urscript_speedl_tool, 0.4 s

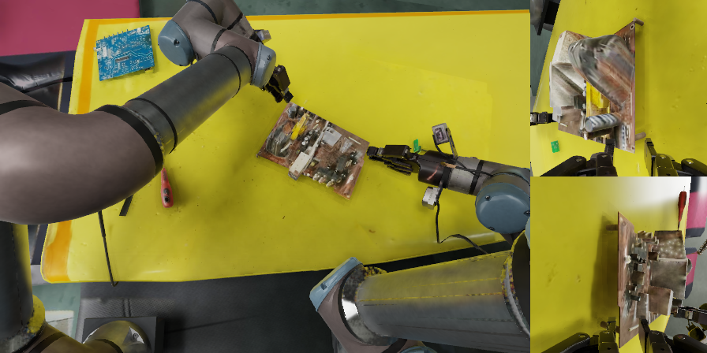R 285 691 255, -76 49 42, -50 -86 10, 26. L 60 684 408, 60 70 -40, -54 72 44, 33. Camera 748, 2 96 27, 100 -2 0

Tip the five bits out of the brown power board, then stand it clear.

speedl(in_tool([0.000, 0.001, 0.032, 0.00, 0.00, 0.00]), a=5) # right
rq_move(178) # right
speedl(in_tool([0.000, 0.000, 0.031, 0.00, 0.00, 0.00]), a=5) # left
rq_move(160) # left
